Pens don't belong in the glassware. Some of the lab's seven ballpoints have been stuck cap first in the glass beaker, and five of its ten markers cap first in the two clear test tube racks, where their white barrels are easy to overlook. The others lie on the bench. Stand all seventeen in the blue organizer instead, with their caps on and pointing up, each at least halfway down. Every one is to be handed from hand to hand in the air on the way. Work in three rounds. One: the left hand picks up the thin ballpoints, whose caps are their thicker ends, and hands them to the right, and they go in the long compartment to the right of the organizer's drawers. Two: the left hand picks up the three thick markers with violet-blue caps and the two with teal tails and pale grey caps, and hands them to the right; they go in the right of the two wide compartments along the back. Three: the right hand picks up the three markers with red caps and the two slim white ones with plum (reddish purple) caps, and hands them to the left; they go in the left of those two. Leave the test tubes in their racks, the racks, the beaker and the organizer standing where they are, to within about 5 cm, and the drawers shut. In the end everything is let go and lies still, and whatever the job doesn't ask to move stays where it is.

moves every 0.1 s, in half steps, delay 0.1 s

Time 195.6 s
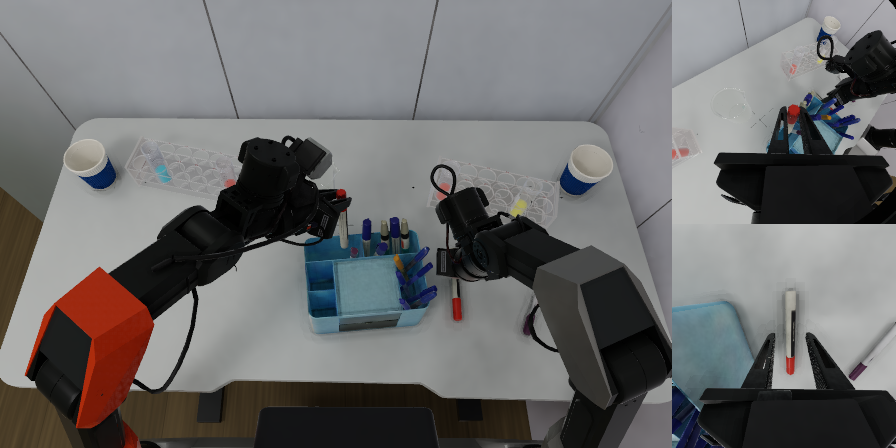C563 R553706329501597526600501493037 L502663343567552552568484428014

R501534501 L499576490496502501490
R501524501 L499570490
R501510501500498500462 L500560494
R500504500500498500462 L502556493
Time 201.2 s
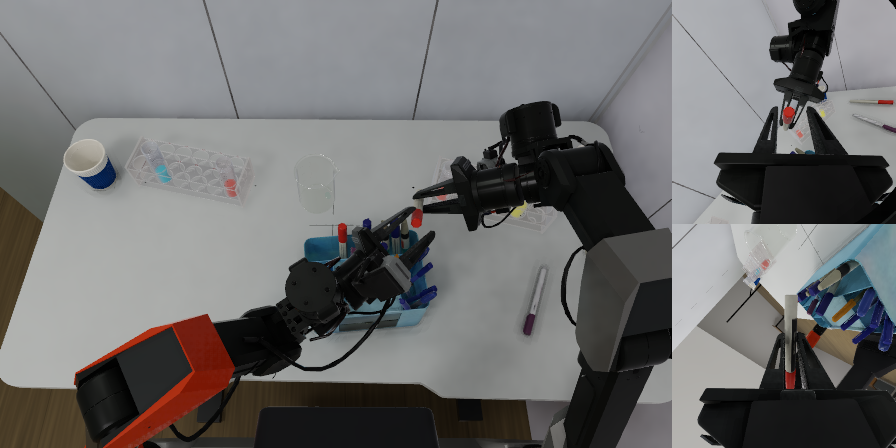C563 R529658338416552512532566432013 L528646327576484563562550439030

L497498506500498500478
L500500503499498501486
L500500503500500500486
L500500503500500500486
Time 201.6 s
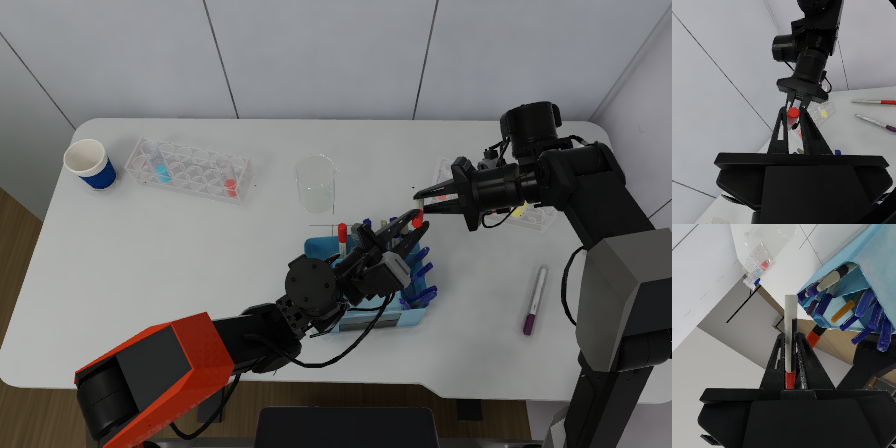C563 R529659338416552512532566432013 L528645327575484564562550440015

R497500500500500500520
R499500499500500500520
R499500499500500500515
hold
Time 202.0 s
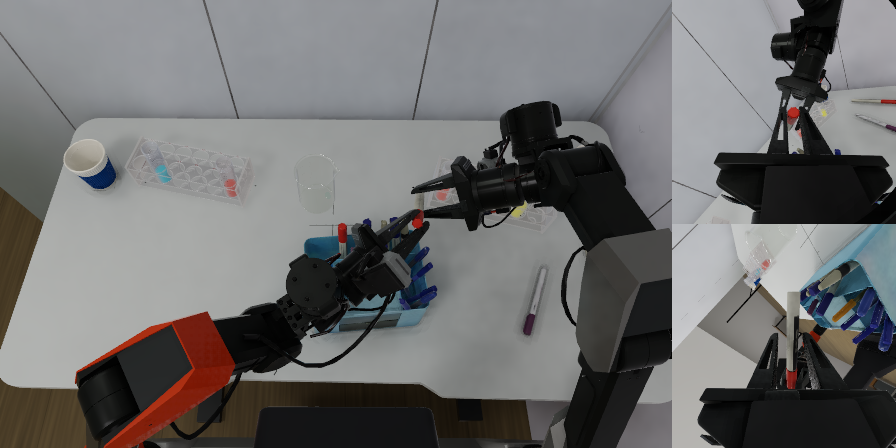C563 R529658338416552512531567432030 L528646328576484564562551440015

hold
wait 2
R516492499
R533480497
R555490494505498487500 L496498498497500500490
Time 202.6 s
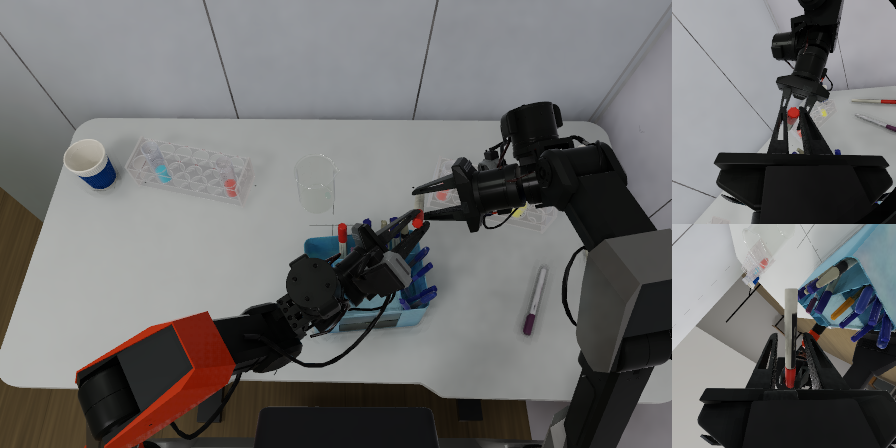C563 R530657337416552511532566432031 L528646328576484564562551440015

R571508490508498476500 L492496497496500501490
R557514493503498480500 L490494496
R551526490503498477500 L478488494491498503490
R554542487506496469500 L468490492483498505490
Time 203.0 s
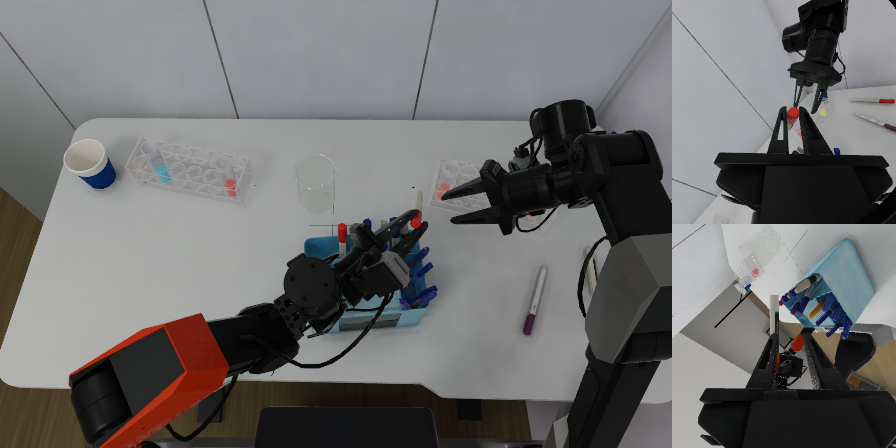C563 R541659335423563511542564436031 L527645327576487564561550438015

R541532485503498477500 L470484492489498503490
R543530484503498477500 L462480492486498502490
R551538481506494469500 L454488489477496508490
R541530485503496477500 L458482493483496505490
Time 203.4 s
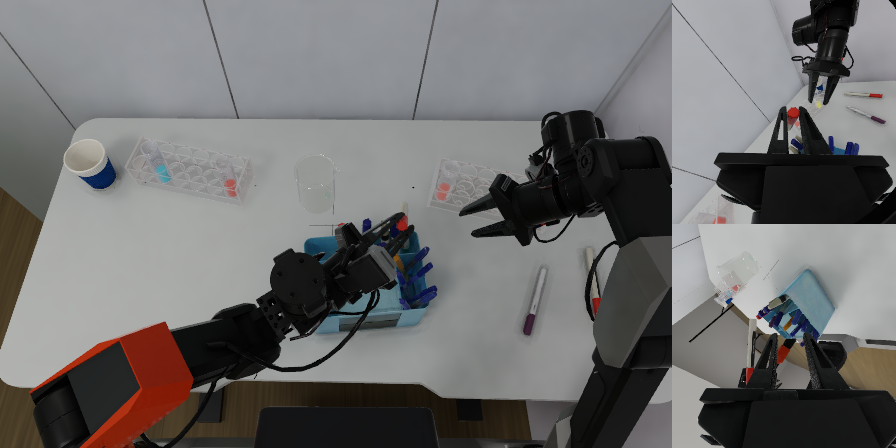C563 R549665333434574511554558439031 L522644325576495565560545434015

R541532485505496479500 L456474492484498501490
R551542484508494470500 L448486492479498504490
R541532485505498476500 L456492495483496505490
R540530484505496476500 L456488498484496504490
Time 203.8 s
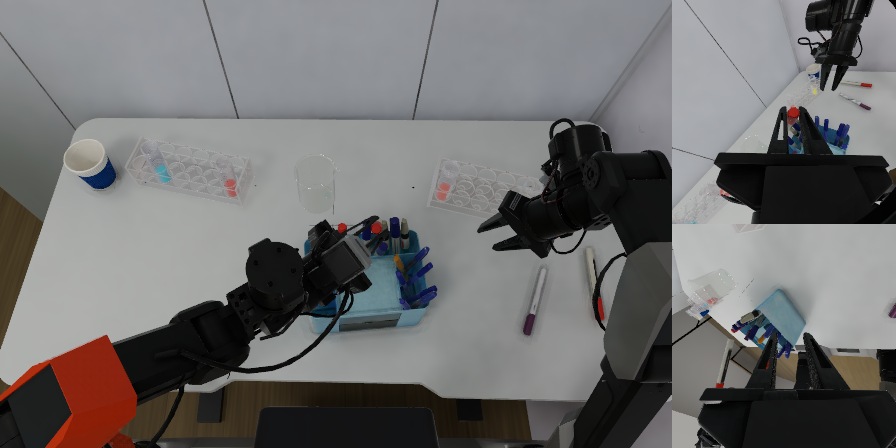C563 R559674329451586512568547444031 L512643323574510566559537428015

R551538481508494470500 L450502500479498507490
R541532483505496479500 L457504505483496505490
R541532483503496477500 L462508512484496504490
R551540484506494469500 L461526515477498505490
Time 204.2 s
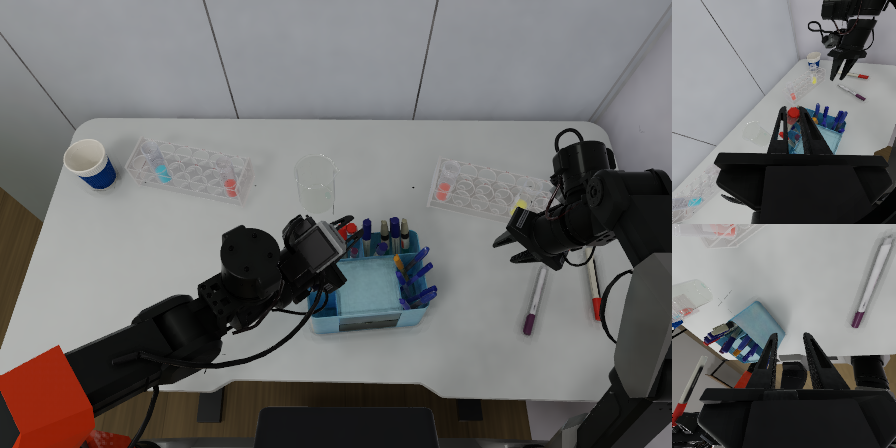C563 R567680326466593515577536448031 L505644323573522565558531425015

R540532484503496477500 L467526518483496505490
R540532481503496477500 L477526522484496504490
R550540483506496472500 L487532524482498504490
R540534481505496479500 L488532525486496505490
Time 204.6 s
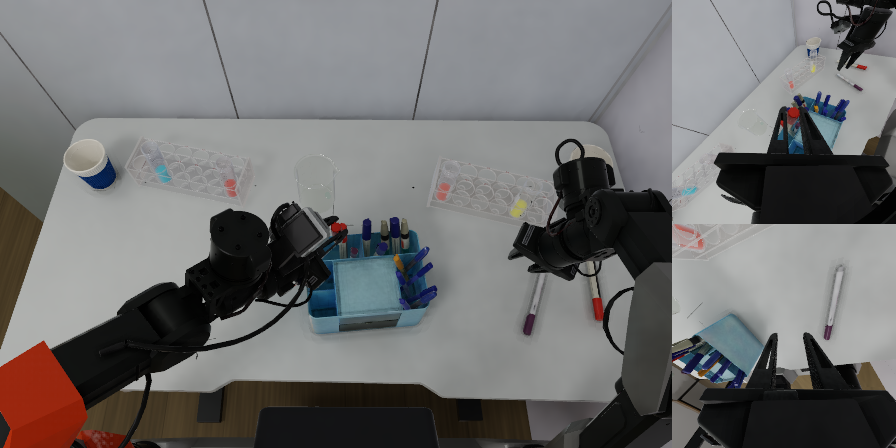C563 R575687324484597518585523452031 L500649326571532562558523422015

R536528482503496480500 L492524518490496504490
R534524487505496479500 L496512510493498501490
R530524488503498483500 L497506508
R526520489503498486500 L498506507497500500490
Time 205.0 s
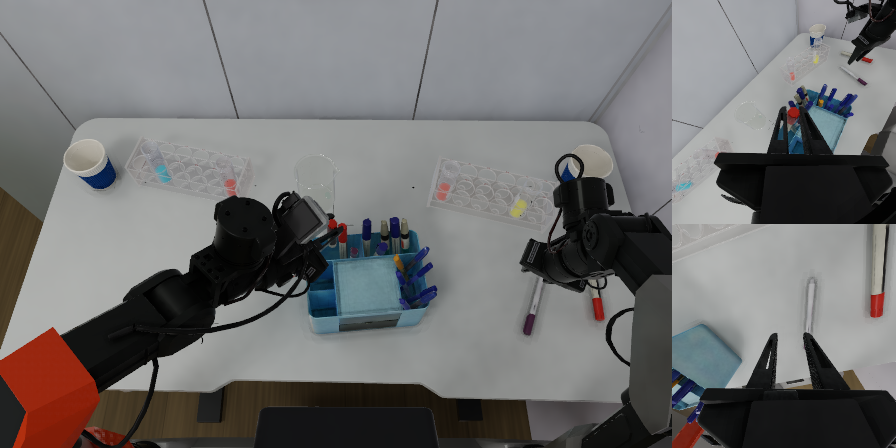C563 R582693321498598521589512455031 L498653329569538561559519421015

R521516491503498489500 L500508506
R517512492502498490500 L498504504
R516510493500498492500
R514510495502498493500
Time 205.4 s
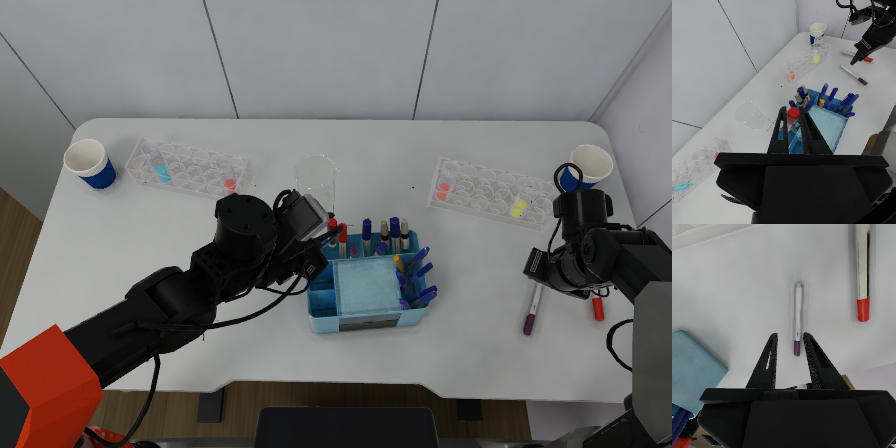C563 R586696320505597522590505457031 L499654329569538561559519421015

R514508495502500493500
R514508495502500493500
R513506496
R507504496
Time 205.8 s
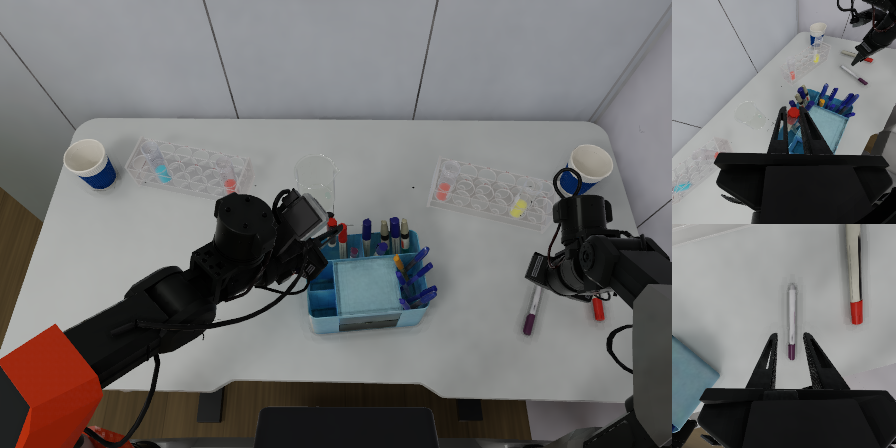C563 R588698319509597523590502457031 L498654330569538561559519421015

R504500499
hold
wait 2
R504508502 L500510500
R506518503 L500520500
